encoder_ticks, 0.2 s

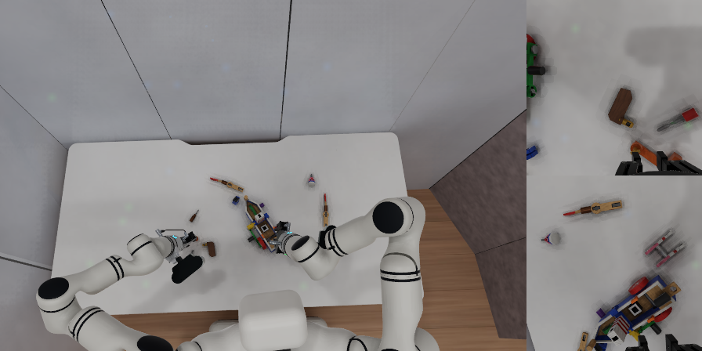R joints 104 78 3 113 62 -47 47, 307 -26 183, 32 18 -93, -94 14 -30, 24. L joints -33 -67 -33 -98 -58 43 -90, 320 250 62, 26 -17 -95, -53 80 -29, 23. Camera 68 22 1350, 34 -1 -94, -3 -100 0
3234,2932,2077,3336,2754,1518,2577,24,1678,1287,1667,932,1386,2535,1023,23

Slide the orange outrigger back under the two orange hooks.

3111,3002,2097,3344,2582,1435,2852,25,1643,1288,1601,1046,1223,2650,942,23
